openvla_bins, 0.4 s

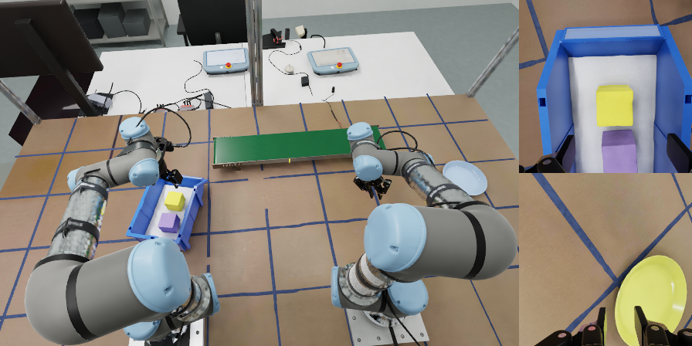R 453 87 1079, 43 70 57, 72 11 -68, 29. L -349 45 1039, 2 53 85, 99 13 -11, 88. Camera 1093, -2 -54 -84

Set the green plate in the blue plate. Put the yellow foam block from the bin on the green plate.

130 135 129 127 135 133 85 128 128 128 128 128 128 255
